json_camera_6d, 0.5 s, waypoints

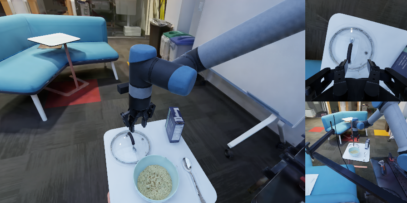R -57 95 579, -10 81 58, 80 -28 53, 45. Camera 543, 11 -80 -59
{"arm": {"position": [-0.057, 0.095, 0.579], "rotation": [-0.588, -0.522, 0.617, 0.802, -0.280, 0.527], "gripper": 0.045}}

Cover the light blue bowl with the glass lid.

{"arm": {"position": [-0.076, 0.104, 0.575], "rotation": [-0.491, -0.551, 0.675, 0.865, -0.212, 0.455], "gripper": 0.045}}
